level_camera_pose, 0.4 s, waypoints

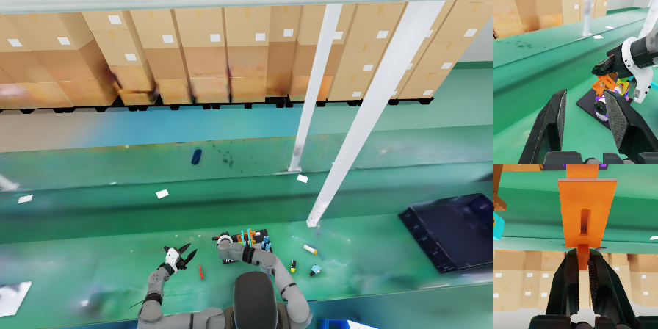R -118 984 413, -11 68 72, -99 1 -17, 8. L -250 896 310, 59 23 78, 80 0 -60, 36. Camera 1129, -1 75 66, 100 1 0
R471746353489568572401501483008 L438724328559523578580500440036

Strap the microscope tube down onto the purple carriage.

R470746352487565575401501483000 L438724327559523578580500440036
